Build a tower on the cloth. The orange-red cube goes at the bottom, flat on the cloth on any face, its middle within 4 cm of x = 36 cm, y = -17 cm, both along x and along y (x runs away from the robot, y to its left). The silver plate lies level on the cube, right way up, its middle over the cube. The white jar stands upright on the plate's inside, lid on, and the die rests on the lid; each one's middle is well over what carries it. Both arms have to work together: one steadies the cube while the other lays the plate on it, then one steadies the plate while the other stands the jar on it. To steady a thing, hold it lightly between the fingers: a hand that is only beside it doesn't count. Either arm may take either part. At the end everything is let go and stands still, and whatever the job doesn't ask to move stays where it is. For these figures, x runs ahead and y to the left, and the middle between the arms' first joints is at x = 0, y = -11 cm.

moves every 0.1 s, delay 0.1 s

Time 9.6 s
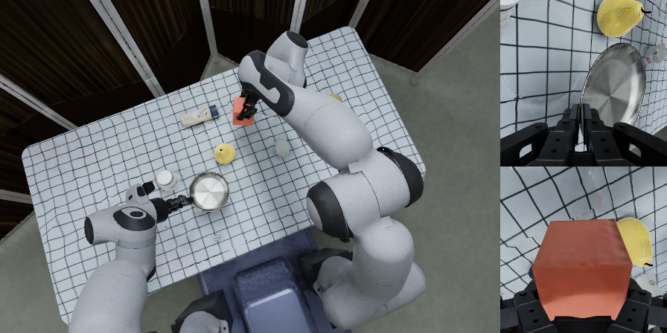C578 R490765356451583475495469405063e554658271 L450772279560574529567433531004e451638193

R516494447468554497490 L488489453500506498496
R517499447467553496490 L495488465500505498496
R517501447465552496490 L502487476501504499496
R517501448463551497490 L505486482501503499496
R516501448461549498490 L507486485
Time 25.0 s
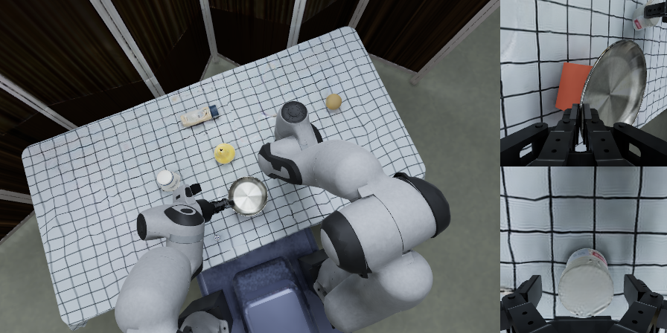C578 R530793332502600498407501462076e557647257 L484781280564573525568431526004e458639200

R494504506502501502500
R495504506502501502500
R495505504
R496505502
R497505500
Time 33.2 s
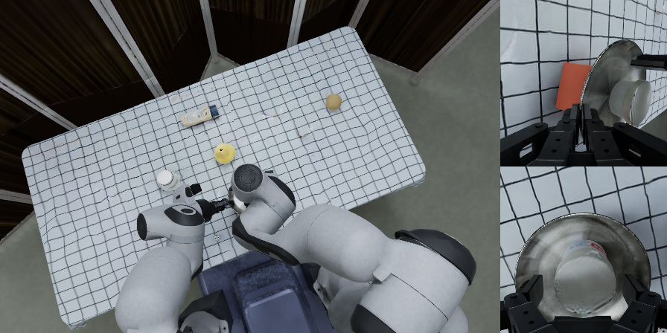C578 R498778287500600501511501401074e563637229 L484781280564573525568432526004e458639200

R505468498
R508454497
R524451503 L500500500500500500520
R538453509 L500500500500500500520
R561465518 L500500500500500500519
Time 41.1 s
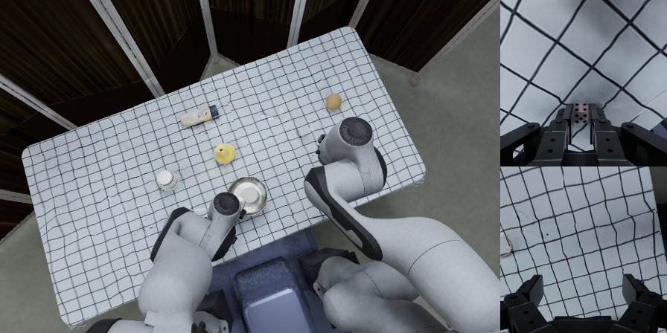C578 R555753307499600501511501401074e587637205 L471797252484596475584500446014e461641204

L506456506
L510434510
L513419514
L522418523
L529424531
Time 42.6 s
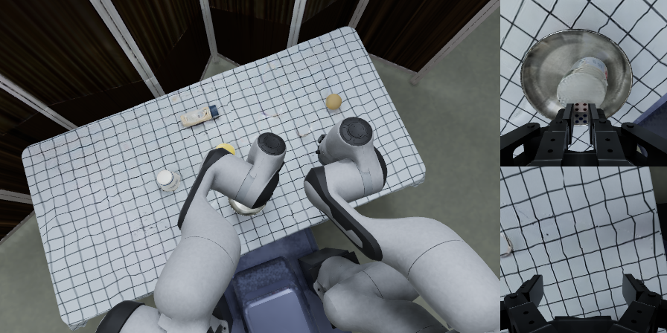C578 R555753307499600501511501401074e587637205 L499768285484596476584500446014e466643208

L503507505
L503503505
L503502505
L503502505
L503502505
L503502505
L503503504
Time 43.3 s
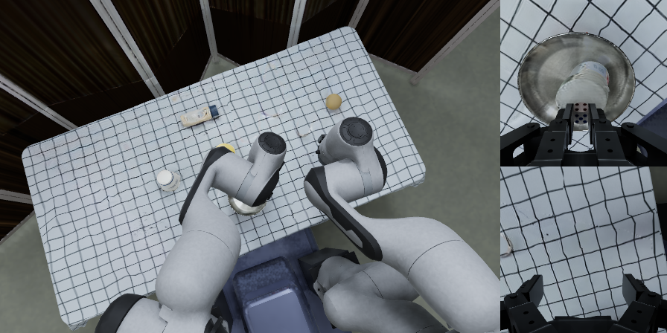C578 R555753307499600501511501401074e587637205 L499770285483595475584501446014e466644210

L503503503
L503503502
L502502501
hold
hold
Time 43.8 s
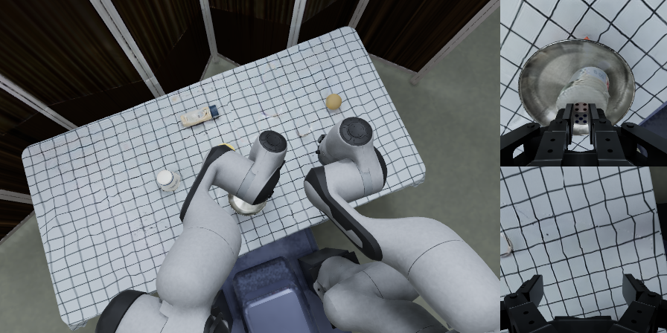C578 R555753307499600501511501401074e587637205 L500771287484595475584500446014e466645212

hold
hold
L500500499499500500520
L499500499499500500520
L499500499499500500520
L499500499499500500510
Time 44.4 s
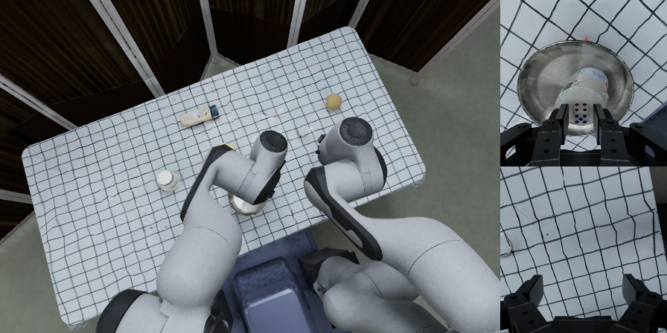C578 R555753307499600501511501401074e587637205 L500771287484595475584500446029e466645212

hold
L499498500
L499498500
L499498500
hold
hold
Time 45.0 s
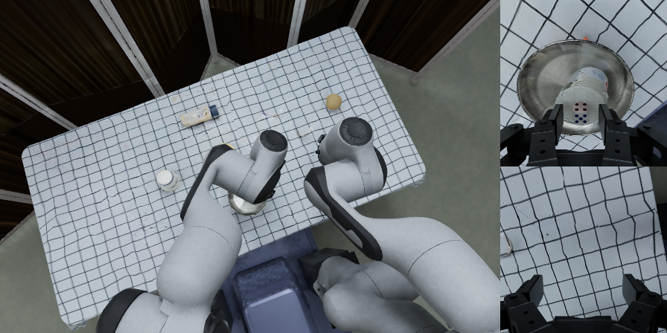C578 R555753307499600501511501401074e587637205 L500771287483595475584500446034e466645212

hold
L500494499
L500488499
L498473499
L496459498
L483455491
L471457484
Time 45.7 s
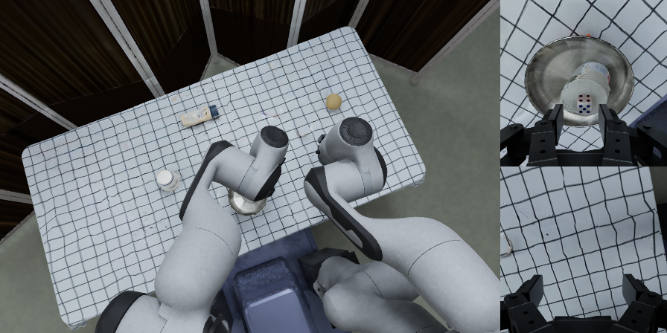C578 R555753307499600501511501401074e587637205 L499765287482595474584501446034e466644210

L451468474501501497540
L434480465501501497540
L422488457501500498540
L417492452501500498535
L422493454503500497522
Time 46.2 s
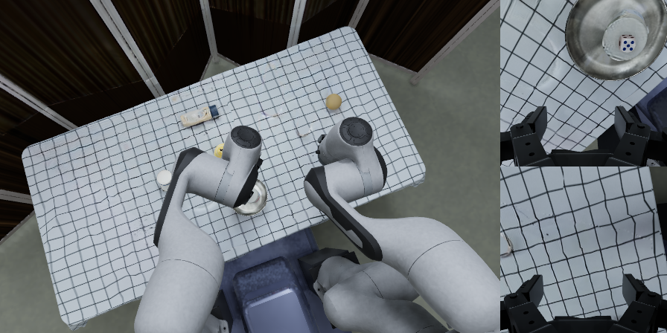C578 R555753307499600501511501401074e587637205 L479756281481594472584501446069e464639197

L428493456503500496509
L442493462504501496500
L452494467504501497500
L469496476504501497500
L480498482504501498500
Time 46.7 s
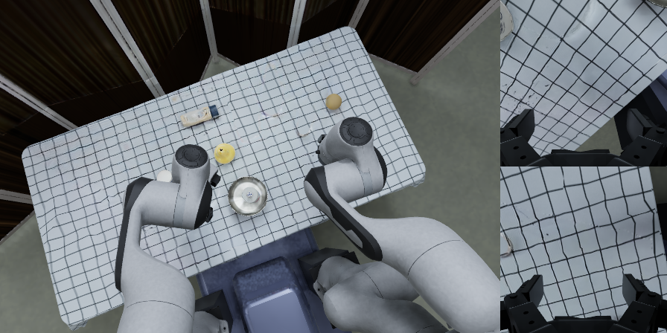C578 R555753307499600501511501401074e587637205 L453753269483594471585499447085e463636183

L490499488504502498500
L496500491504502498500
L499500493503502498500
L499500494503502498500
L499500494503502498500
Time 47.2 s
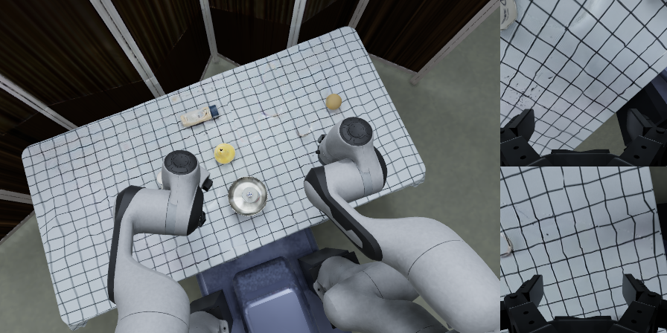C578 R555753307499600501511501401074e587637205 L449753267483594472585499448085e463635179

L499500494503502498500
L500500494503502499500
L501499495
L503499497
L504499499
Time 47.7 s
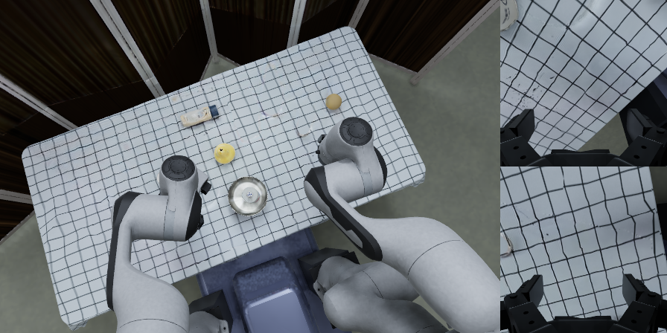C578 R555753307499600501511501401074e587637205 L448753266483595474584500446085e463635177

L504500501
L503501502
L501502502
L500502502
L500502502
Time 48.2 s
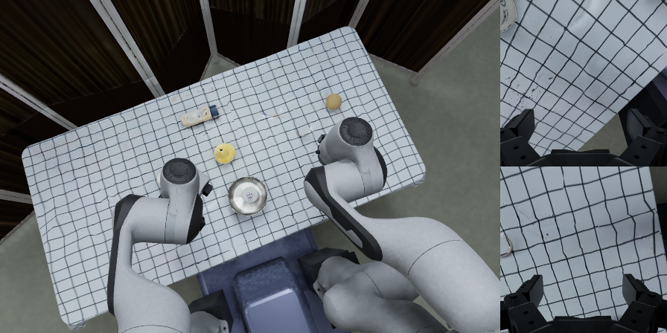C578 R555753307499600501511501401074e587637205 L449752265483595475584500445085e464635175

L500502502
L500502502
L500502502
L500502502
L500502502
L500501502
hold
L500499502
L500498502
L500498502
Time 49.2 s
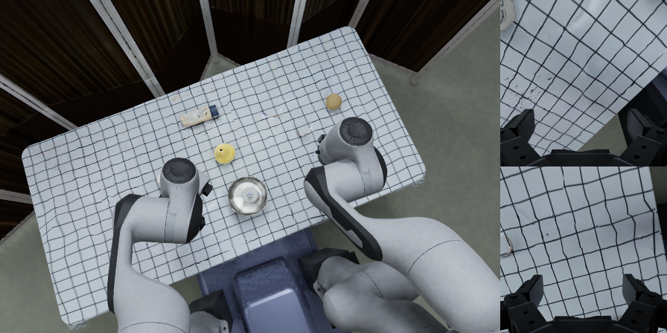C578 R555753307499600501511501401074e587637205 L449753265484595475584500446085e464635176

L500498501
hold
hold
hold
hold
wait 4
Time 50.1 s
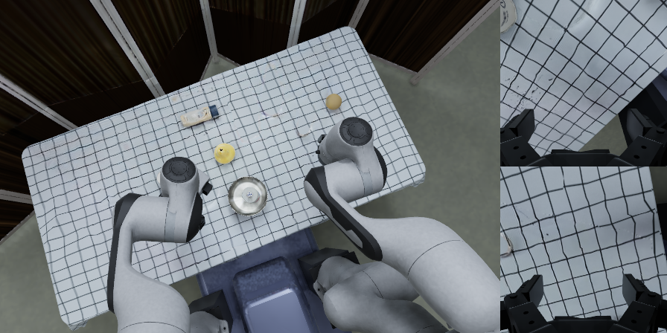C578 R555753307499600501511501401074e587637205 L449753266484595475584500446085e464635176

hold
hold
hold
hold
hold
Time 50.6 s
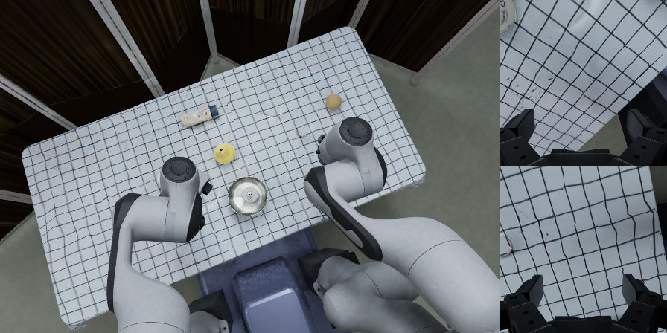C578 R555753307499600501511501401074e587637205 L449753266484595475584500446085e464635176

hold
hold
hold
hold
hold
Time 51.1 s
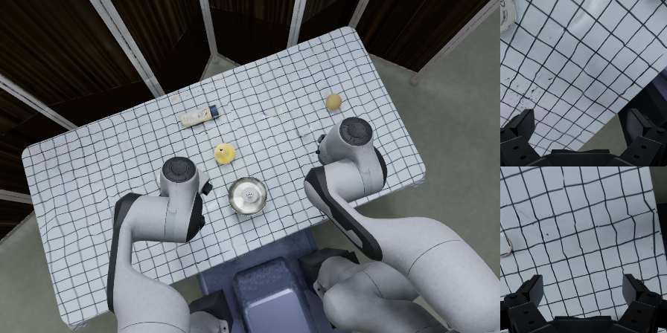C578 R555753307499600501511501401074e587637205 L449753266484595475584500446085e464635176

done
